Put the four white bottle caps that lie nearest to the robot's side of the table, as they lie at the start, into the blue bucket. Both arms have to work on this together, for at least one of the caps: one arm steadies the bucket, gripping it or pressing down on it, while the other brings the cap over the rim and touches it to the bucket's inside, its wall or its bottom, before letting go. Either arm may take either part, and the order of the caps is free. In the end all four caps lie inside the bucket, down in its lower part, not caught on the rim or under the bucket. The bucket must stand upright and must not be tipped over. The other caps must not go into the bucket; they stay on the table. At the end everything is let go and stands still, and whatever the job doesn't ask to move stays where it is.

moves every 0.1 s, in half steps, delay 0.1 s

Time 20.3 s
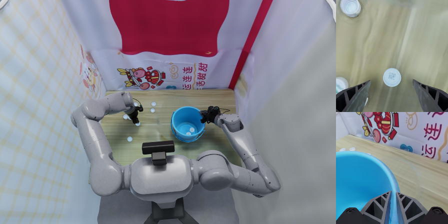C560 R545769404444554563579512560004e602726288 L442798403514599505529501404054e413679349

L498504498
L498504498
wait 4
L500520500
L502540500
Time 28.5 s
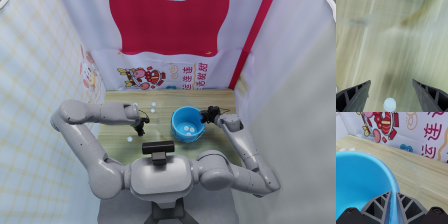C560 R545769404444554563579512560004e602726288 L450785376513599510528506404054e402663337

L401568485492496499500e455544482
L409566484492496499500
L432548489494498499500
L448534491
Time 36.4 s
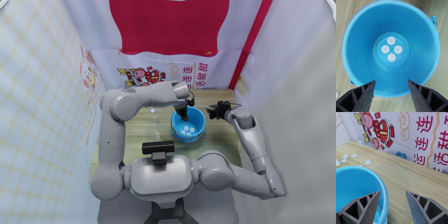C560 R555753402444554563579512560032e605720284 L518749383514599505530500405042e455645341

hold
hold
hold
hold
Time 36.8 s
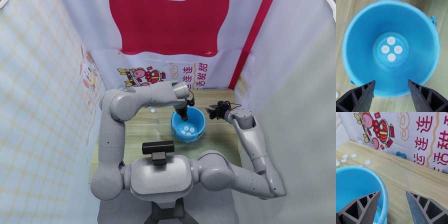C560 R555753402444554563579512560032e605720284 L518749383514599505530500404042e455645341

hold
hold
hold
hold
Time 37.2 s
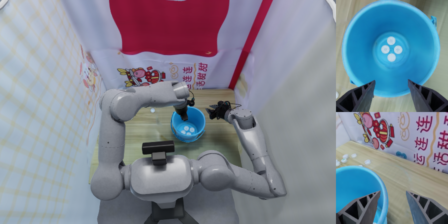C560 R555753402444554563579512560032e605720284 L518749383514599505530500404042e455645341

hold
hold
hold
hold
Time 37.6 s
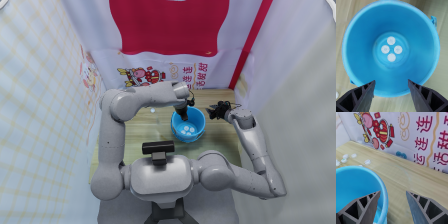C560 R555753402444554563579512560032e605720284 L518749383514599505530500404042e455645341

done
